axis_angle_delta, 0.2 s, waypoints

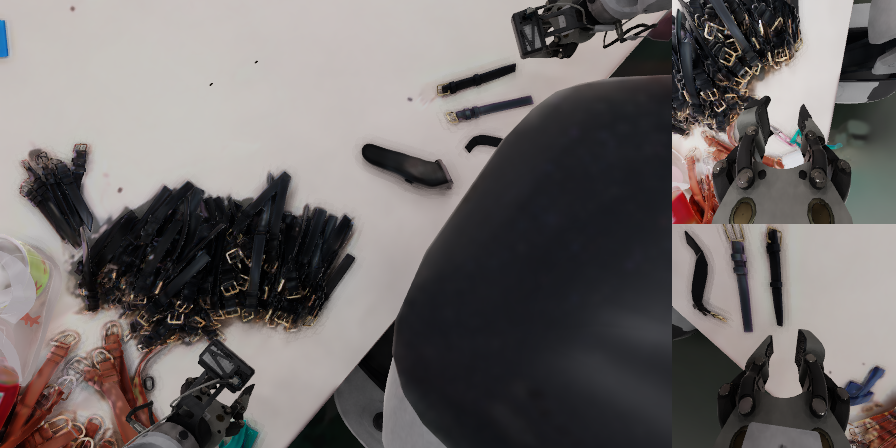R 203 -518 95, 31 20 -93, 78 -61 13, 31. L 252 239 142, 0 -50 -86, -100 0 0, 35. Camera 206 51 931, 9 -12 -99, -79 -61 0

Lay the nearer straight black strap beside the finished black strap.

right position: 0.5 -1.0 1.8; rotation: -0.61 -0.68 -0.40 1.1; gripper: 3.2
left position: 0.0 0.0 0.0; rotation: 0.20 -0.24 0.95 0.1; gripper: 3.6
